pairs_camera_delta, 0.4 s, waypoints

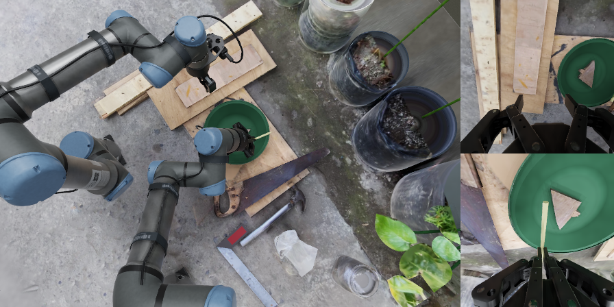R 79 -50 1101, 47 -5 88, -39 -91 16, 5. L -101 -250 1041, 0 17 99, 64 76 -13, 77. Camera 1202, 0 -17 -99

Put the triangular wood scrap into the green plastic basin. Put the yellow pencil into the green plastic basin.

R: position x=-52 y=-41 z=+61 rotation rx=-0.2 ry=-1.6 rz=-8.1 grip=-5 | L: position x=-20 y=-29 z=-10 rotation rx=+0.1 ry=+0.0 rz=-0.1
